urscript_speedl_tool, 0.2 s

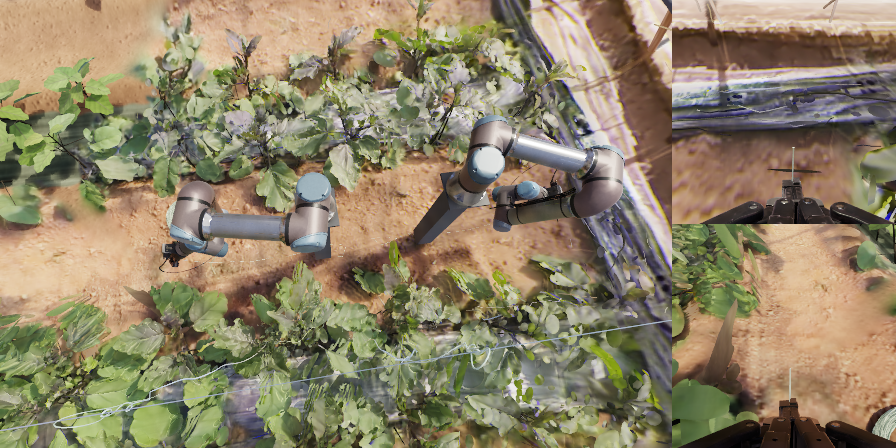R -811 1666 352, -69 72 -10, -14 1 99, 1. L 1050 1589 614, 74 67 7, 9 1 -100, 1. Camera 2102, 0 95 30, 100 0 0

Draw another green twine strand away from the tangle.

speedl(in_tool([-0.002, -0.001, -0.001, 0.00, 0.00, 0.00]), a=5) # right
rq_move(255) # right
speedl(in_tool([-0.002, -0.001, 0.000, 0.00, 0.00, 0.00]), a=5) # left
rq_move(254) # left
